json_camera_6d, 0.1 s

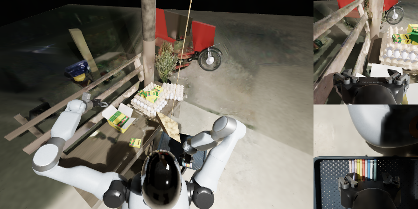R 255 498 1122, 8 66 75, -96 -17 24, 81. L -442 -26 1120, 29 -13 95, 92 29 -25, 102. Camera 1113, 2 -68 -73
{"right": {"position": [0.255, 0.498, 1.122], "rotation": [-0.282, 0.734, -0.618, -0.956, -0.165, 0.241], "gripper": 0.081}, "left": {"position": [-0.442, -0.026, 1.120], "rotation": [0.246, -0.946, -0.211, 0.923, 0.295, -0.246], "gripper": 0.102}}

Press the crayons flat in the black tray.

{"right": {"position": [0.267, 0.501, 1.121], "rotation": [-0.283, 0.734, -0.618, -0.956, -0.165, 0.242], "gripper": 0.098}, "left": {"position": [-0.442, -0.026, 1.120], "rotation": [0.246, -0.946, -0.211, 0.923, 0.295, -0.246], "gripper": 0.102}}
